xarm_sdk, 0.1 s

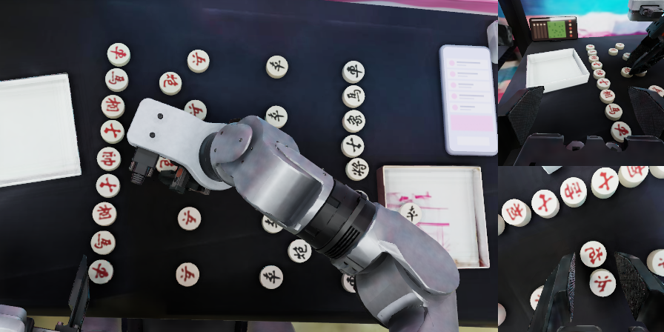R 281 28 25, 12 47 -87, 95 -30 -3, 36. L 164 147 92, 95 -12 -29, -13 -99 -1, 82. Camera 142 9 701, 20 -10 -97, 4 -99 11
right.set_servo_cartesian([281.1, 28.2, 24.7, -178.3, -29.2, 71.8])
right.set_gripper_position(367)
left.set_servo_cartesian([163.9, 147.1, 91.9, -178.0, -73.1, -9.1])
left.set_gripper_position(850)

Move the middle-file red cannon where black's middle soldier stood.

right.set_servo_cartesian([280.2, 31.4, 25.6, -178.7, -29.5, 72.8])
right.set_gripper_position(370)
left.set_servo_cartesian([163.9, 147.2, 91.9, -177.9, -73.1, -9.2])
